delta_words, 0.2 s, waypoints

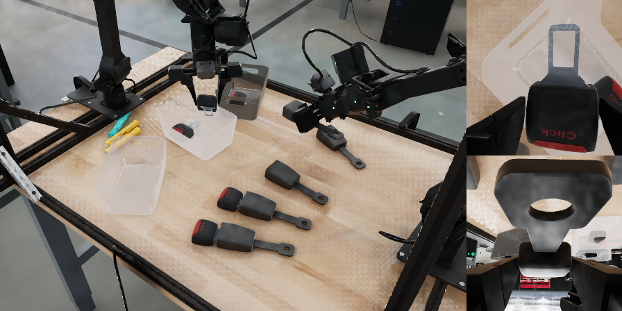R 169 572 825, -54 61 58, -73 0 -68, 50. L -65 577 893, 3 97 -22, -99 1 -11, 51. Camera 705, 0 65 76, 100 0 0

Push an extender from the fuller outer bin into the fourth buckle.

R right 0 close 41 L right 40 up 4 away 1 tipaway 2 ccw 9 tipright 2 close 40
